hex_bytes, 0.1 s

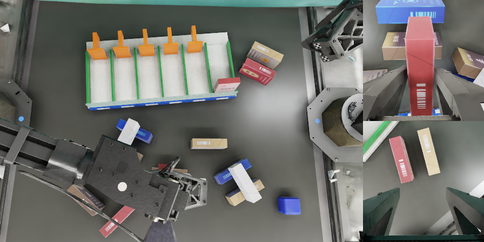R 295 461 288, -33 90 30, 67 0 74, 44. L -17 534 -25, -3 100 2, -100 -3 5, 20. Camera 677, 4 98 21, 100 -4 0

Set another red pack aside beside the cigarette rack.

8008008008008008003C777F9097AC7F1802745DA6
